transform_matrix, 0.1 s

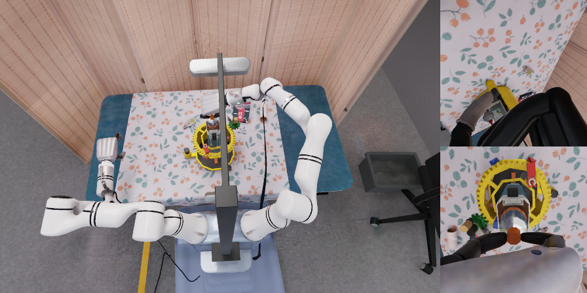R 447 23 354, 2 0 -100, -4 100 -1, 17, tips -7 99 116, -21 114 146, -26 82 95, -39 82 75, -57 86 66. L 381 438 260, 50 -44 -74, 85 10 51, 54, tips 19 87 124, 37 138 142, 39 81 90, 54 82 79, 65 87 60. Camera -183 14 1245, 48 -2 -88, -6 -100 -2
right matrix: -0.999 -0.039 0.022 0.447 -0.039 0.999 -0.005 0.023 -0.021 -0.006 -1.000 0.354; gripper: 0.017; thumb: -0.007 0.099 0.116; index: -0.021 0.114 0.146; middle: -0.026 0.082 0.095; ring: -0.039 0.082 0.075; little: -0.057 0.086 0.066
left matrix: 0.148 0.855 0.497 0.381 0.889 0.104 -0.445 0.438 -0.432 0.508 -0.745 0.260; gripper: 0.054; thumb: 0.019 0.087 0.124; index: 0.037 0.138 0.142; middle: 0.039 0.081 0.090; ring: 0.054 0.082 0.079; little: 0.065 0.087 0.060

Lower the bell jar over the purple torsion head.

right matrix: -0.999 -0.038 0.038 0.448 -0.038 0.999 -0.004 0.022 -0.038 -0.006 -0.999 0.350; gripper: 0.008
left matrix: 0.148 0.855 0.496 0.381 0.889 0.105 -0.445 0.438 -0.432 0.507 -0.745 0.260; gripper: 0.059
